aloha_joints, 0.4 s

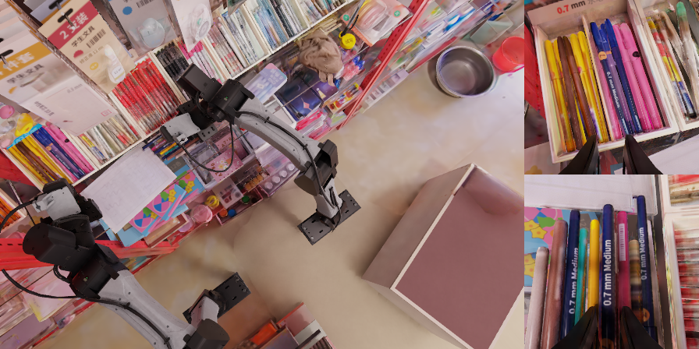R joints 19 114 122 -66 -32 -70, 420 11 23, 25 65 -72, 94 2 35, 17. L joints 17 78 78 -22 19 21, 426 299 98, 93 -6 -36, -15 -97 -21, 18. Camera 62 7 802, 18 -13 -98, -59 -81 0
[0.289, 1.369, 1.354, -0.380, 0.331, 0.362, 0.18, 0.332, 1.987, 2.121, -1.146, -0.564, -1.230, 0.17]

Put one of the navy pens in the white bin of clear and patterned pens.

[0.289, 1.369, 1.354, -0.380, 0.331, 0.362, 0.17, 0.332, 1.987, 2.120, -1.143, -0.566, -1.231, 0.14]
